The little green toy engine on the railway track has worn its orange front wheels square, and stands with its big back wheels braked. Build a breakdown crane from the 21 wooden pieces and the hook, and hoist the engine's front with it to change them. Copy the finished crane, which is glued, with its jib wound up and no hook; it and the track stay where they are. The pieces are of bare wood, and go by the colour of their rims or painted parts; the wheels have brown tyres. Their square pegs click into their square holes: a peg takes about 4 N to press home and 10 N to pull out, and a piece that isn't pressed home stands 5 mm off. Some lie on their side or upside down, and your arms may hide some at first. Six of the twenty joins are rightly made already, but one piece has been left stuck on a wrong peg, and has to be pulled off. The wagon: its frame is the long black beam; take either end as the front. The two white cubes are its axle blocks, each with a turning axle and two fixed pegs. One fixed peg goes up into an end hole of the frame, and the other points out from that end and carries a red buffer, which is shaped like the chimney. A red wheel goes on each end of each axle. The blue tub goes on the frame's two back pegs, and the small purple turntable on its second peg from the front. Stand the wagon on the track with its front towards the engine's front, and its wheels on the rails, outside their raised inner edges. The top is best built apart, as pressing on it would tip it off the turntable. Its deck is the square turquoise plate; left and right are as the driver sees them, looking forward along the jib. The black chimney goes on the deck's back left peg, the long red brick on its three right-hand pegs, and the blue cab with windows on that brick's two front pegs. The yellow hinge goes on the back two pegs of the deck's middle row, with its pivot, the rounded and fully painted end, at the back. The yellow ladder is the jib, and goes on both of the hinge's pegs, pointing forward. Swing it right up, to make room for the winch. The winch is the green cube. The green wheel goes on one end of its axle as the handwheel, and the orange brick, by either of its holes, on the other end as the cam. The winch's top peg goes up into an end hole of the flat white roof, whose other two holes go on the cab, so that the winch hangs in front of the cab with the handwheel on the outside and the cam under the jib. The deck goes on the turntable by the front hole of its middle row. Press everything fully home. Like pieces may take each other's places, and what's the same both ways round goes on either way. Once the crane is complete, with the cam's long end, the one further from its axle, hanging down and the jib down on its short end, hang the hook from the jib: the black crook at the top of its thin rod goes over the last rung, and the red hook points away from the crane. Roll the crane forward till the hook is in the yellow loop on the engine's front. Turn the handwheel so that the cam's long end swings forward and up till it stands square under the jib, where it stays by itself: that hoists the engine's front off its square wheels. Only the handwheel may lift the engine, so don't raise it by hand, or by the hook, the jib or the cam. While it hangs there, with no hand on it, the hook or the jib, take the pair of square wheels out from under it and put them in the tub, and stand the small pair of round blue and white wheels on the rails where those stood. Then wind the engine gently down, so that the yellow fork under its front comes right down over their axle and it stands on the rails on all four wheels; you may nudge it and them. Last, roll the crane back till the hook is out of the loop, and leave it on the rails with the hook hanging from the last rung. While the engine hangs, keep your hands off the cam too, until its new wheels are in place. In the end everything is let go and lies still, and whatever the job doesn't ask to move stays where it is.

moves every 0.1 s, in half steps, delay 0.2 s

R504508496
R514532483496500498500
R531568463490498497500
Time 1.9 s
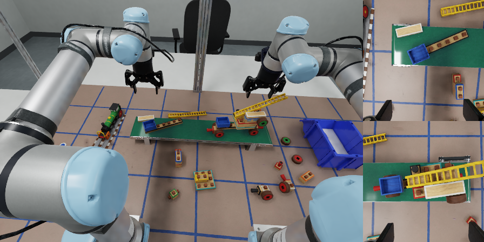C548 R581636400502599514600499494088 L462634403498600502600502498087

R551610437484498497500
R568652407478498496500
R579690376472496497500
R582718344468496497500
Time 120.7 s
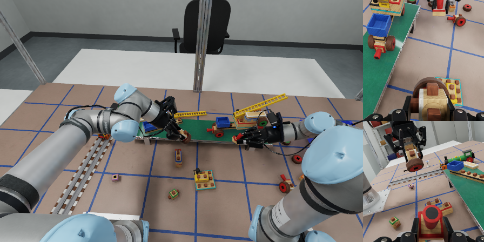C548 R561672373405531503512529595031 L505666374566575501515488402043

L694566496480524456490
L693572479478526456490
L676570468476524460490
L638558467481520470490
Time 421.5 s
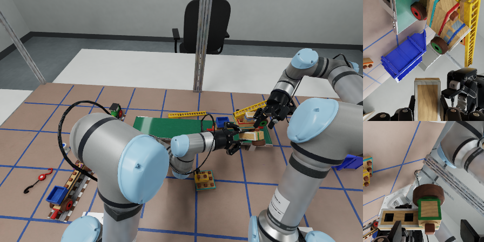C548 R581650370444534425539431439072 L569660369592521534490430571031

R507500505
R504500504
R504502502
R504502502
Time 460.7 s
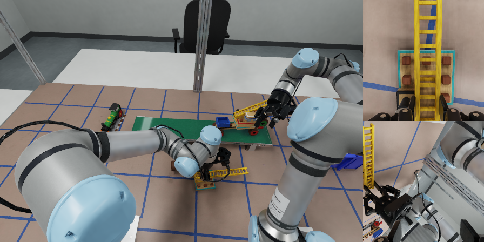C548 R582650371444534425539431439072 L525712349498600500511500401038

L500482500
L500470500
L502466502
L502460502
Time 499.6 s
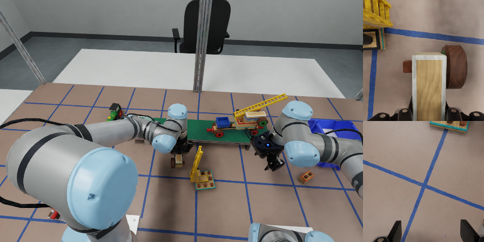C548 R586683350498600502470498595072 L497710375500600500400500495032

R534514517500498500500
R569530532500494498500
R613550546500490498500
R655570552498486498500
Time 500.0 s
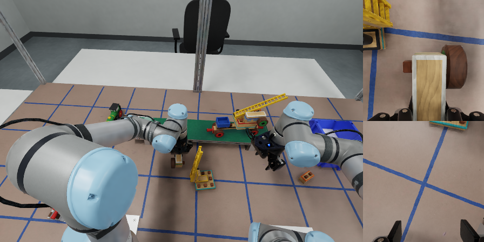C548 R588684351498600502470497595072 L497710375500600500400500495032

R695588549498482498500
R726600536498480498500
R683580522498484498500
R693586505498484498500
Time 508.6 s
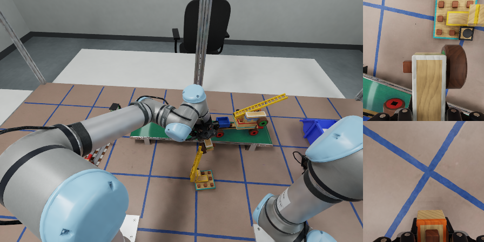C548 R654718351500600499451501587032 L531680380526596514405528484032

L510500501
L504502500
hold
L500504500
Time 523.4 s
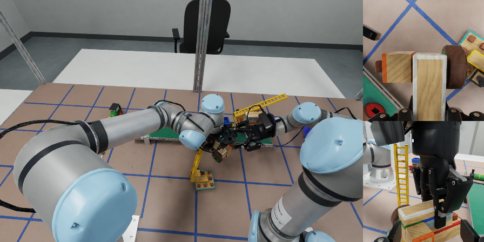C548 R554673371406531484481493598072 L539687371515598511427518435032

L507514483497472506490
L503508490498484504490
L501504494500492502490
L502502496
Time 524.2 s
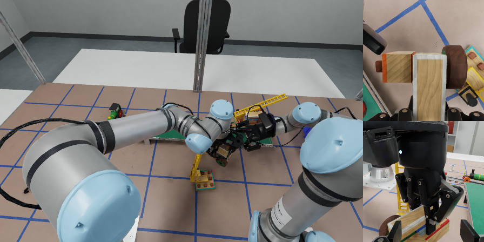C548 R554673371406531484481493598072 L540690368508599510443513419032

L547514395490470475490
L556514362485460467490
L558514342481456464490
L555512334477456464490
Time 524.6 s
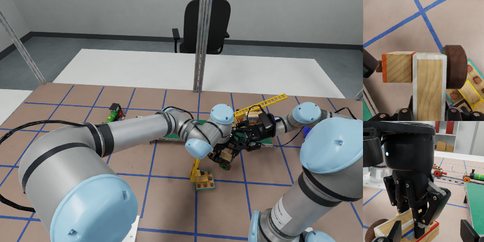C548 R554673371406531484481493598072 L544692361513599509450514415032

L546510345477460468490
L533506377480468474490
L520504416486480483490
L511502449491488489490
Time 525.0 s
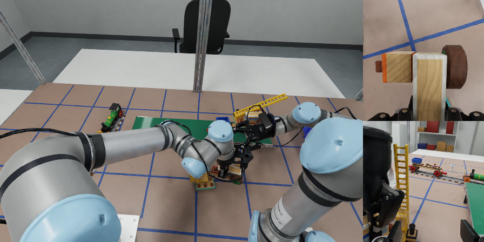C548 R554673371406531484481493598072 L550693342525597504468513406032

L506500473495494494490
L503498486
L501498494
hold
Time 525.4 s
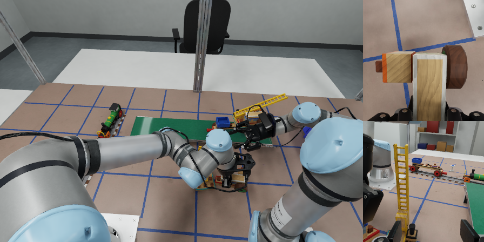C548 R554673371406531484481493598072 L552694334530595502476510404032

hold
L488508503498494504490
L463532509493478517490
L429558516489456533490
L398580523486438549490
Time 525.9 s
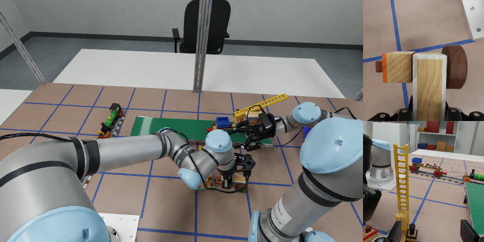C548 R554673371406531484481493598072 L552694334531595502477509403032

L382586525487430555490
L394572522490438549490
L423548517495456537490
L453530512498474522490
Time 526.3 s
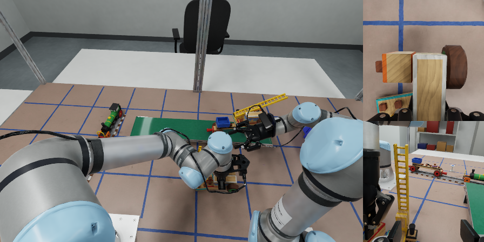C548 R554673371406531484481493598072 L542702336514599501497502400032

L475516508499486512490
L489508507501494506490
L495504507
L496502504
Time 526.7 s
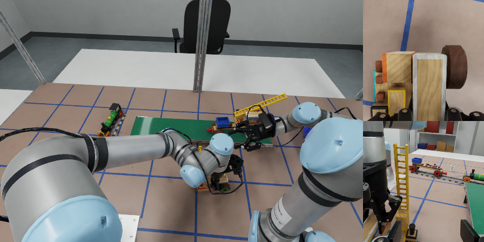C548 R554673371406531484481493598072 L535706337502600501511501401032

L498502504
hold
hold
hold
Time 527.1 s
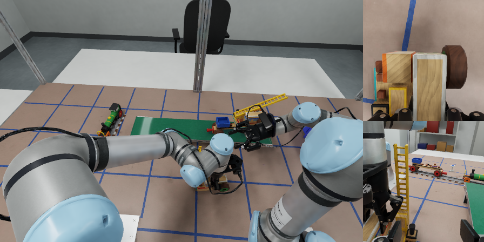C548 R554673371406531484481493598072 L534707337501600501512501401032

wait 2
L501502506
L499504510
L499506516
L498508518
L498508518
L498508518
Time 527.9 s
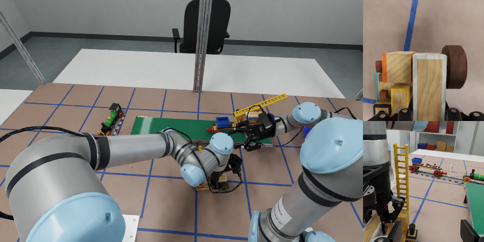C548 R554673371406531484481493598072 L534707339501600501512501401032

L497508516
L499508514
L499506512
L499508508
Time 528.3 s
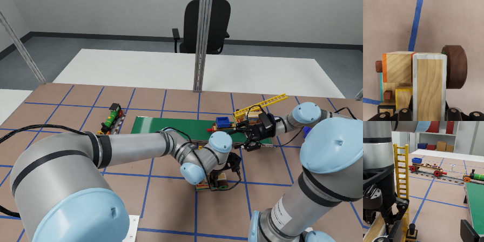C548 R554673371406531484481493598072 L534708341501600501512501401032

L500508504
L500508502
L500510500
L500510500
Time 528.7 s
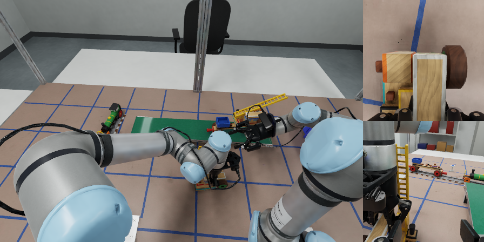C548 R554673371406531484481493598072 L534709342501600501512501401032

L498508498
L498508498
L498506498
L498506498
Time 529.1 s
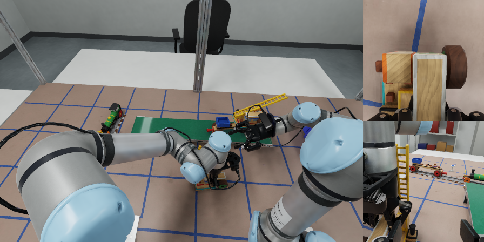C548 R554673371406531484481493598072 L534710342501600502512501401032

L498506498
L496506498
L496506498
L498504498
L498504496
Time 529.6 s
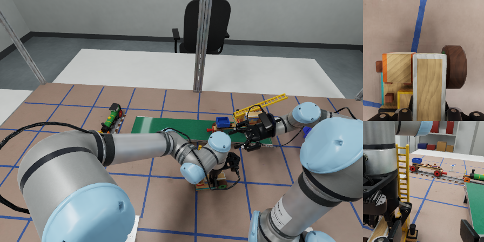C548 R554673371406531484481493598072 L534711342501600501512501401032

L498502496
L500502496
hold
L502502500
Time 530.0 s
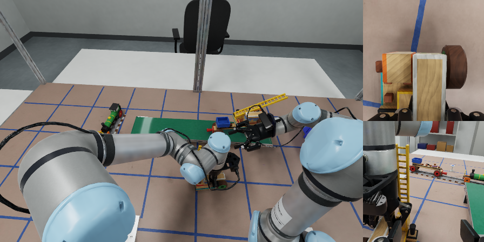C548 R554673371406531484481493598072 L534711342501600501512501401032

hold
L502502502
L502502500
L500502500
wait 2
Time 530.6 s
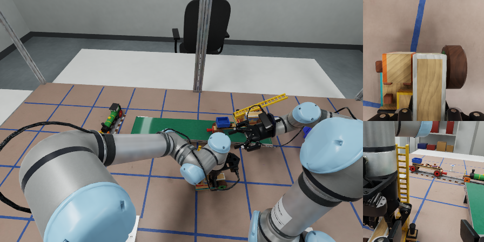C548 R554673371406531484481493598072 L533712342501600501512501401032

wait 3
L502502500
L502504500
L502506500
L500508500
L500508500
L500508498
L500506498
L498508498
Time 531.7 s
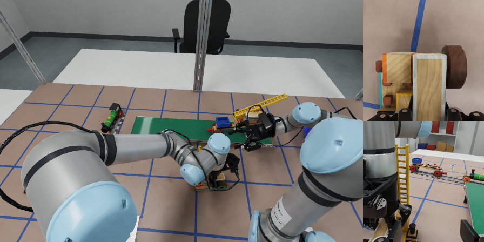C548 R554673371406531484481493598072 L534712342501600501512501401032

L498508498
L498508498
L496508498
L496508496
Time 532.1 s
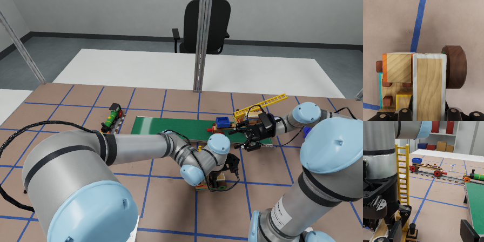C548 R554673371406531484481493598072 L534713342502600502512501401032

L496508496
L498508498
L498506498
L498506498
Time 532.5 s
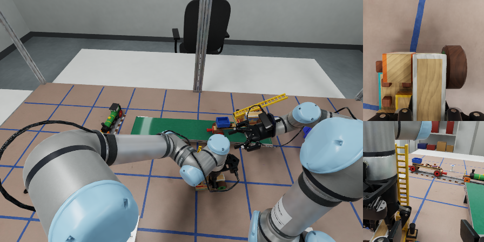C548 R554673371406531484481493598072 L533713342502600502512501401032

L498506498
L498504498
L500504498
L500504498
L500504498
L500504498
L500504498
L500504498
L500504498
L500504498
L500498498
L500492500
L500480500
L500468500
L502466502
L502458504
L502456502
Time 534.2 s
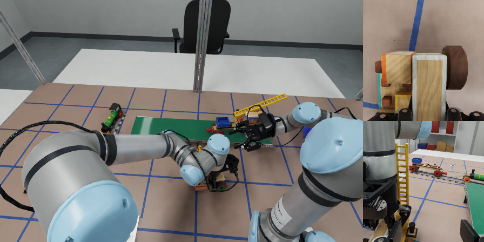C548 R554673371406531484481493598072 L533713342501600501512501401032

L502462502
L502470502
L502480502
L502488502
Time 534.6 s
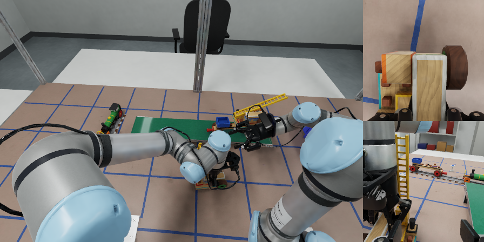C548 R554673371406531484481493598072 L533708342501600501512501401032

L502492502
L502494502
L502496502
hold
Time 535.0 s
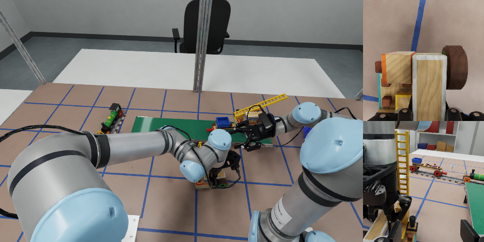C548 R554673371406531484481493598072 L533707342501600501512501401032

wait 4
L494500505
L478496520500496500490
L452488543500492500490
L418480570500484500490
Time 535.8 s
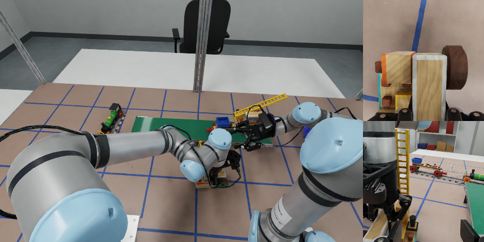C548 R554673371406531484481493598072 L533706342501600501512501401032

L382470593500478500490
L346462612500472500490
L308456624500466500490
L276450625498460502490
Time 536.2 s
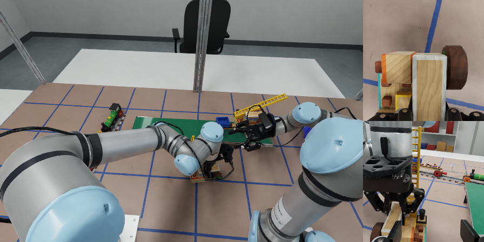C548 R554673371406531484481493598072 L525704350501600502518501402032

L318462593498468502490
L297460585498464502490
L276460573498462500490
L241456562498456500490
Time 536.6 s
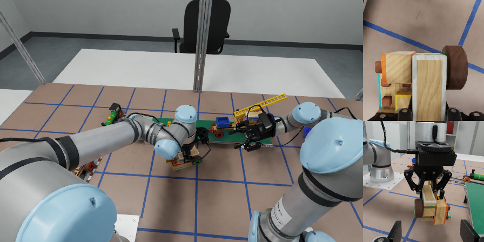C548 R554673371406531484481493598072 L502698364501600502532501405032

L289466543500464500490
L273466527500460500490
L266466505500458500490
L244466487500452500490
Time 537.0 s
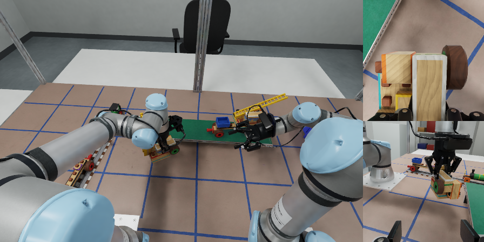C548 R554673371406531484481493598072 L475693373500600501547501412032

L297474480498462500490
L296478462498458500490
L300480446498458500490
L297482428500454500490
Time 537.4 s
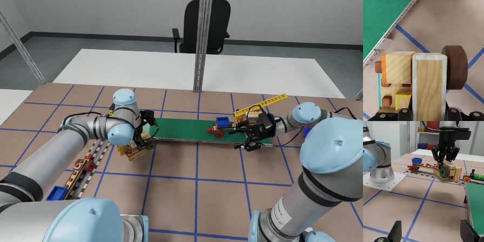C548 R554673371406531484481493598072 L447689373500600502562501421032

L299486412500452500490
L314490400500452500490
L336494396500454500490
L360498398500458500490
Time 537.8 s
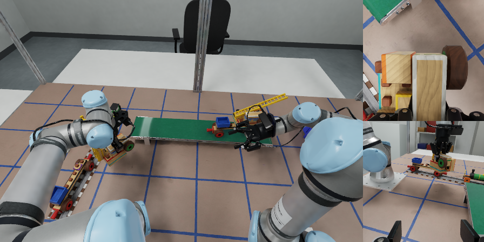C548 R554673371406531484481493598072 L423686366500600502575501434032

L387500406500462500490
L410502418500468498490
L434504432500474498490
L455504450500482498490
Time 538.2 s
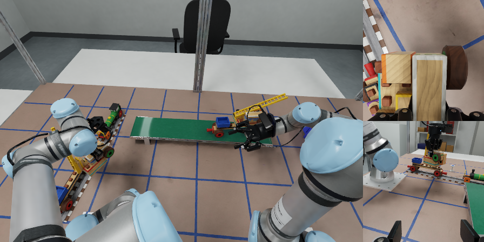C548 R554673371406531484481493598072 L405685354499600502586502448032

L473504466500488500490
L486504479500494500490
L493504489
L497504494
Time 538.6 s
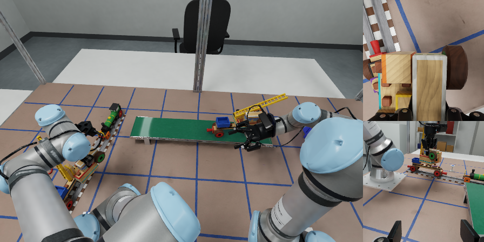C548 R554673371406531484481493598072 L399685348499600502590501456032

L500504496
hold
L471502511500484500490
L413504532500456500490
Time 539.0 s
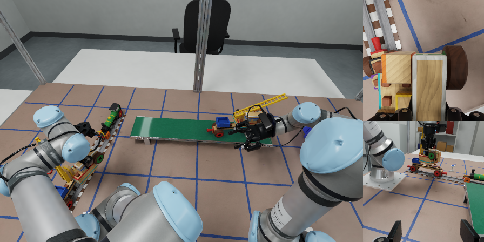C548 R554673371406531484481493598072 L398686347499600502590502457032

L383506543500442500490
L393502540500450500490
L422502529500464500490
L453500516500480500490
L475500510500490500490
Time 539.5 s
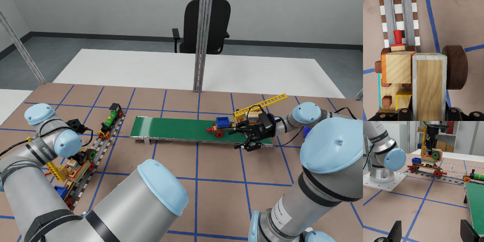C548 R554673371406531484481493598072 L388687351499600502597501474032

L486498505
L492498503
L496498502
hold
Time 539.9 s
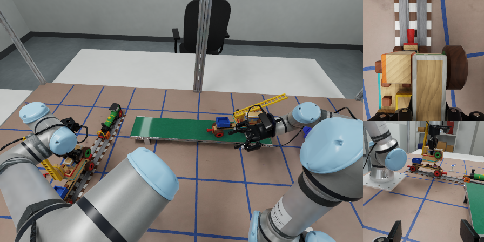C548 R554673371406531484481493598072 L383687352499600502598501481032

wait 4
L502504500
L502508500
L502510498
L502514498
L502514498
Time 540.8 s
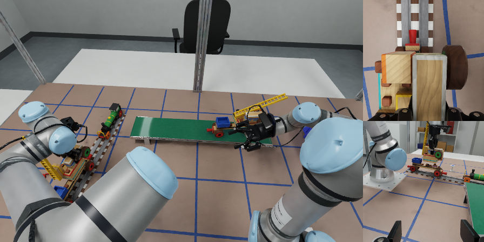C548 R554673371406531484481493598072 L383687353499600502598501481032

L502514498
L502514498
L502514498
L500514498
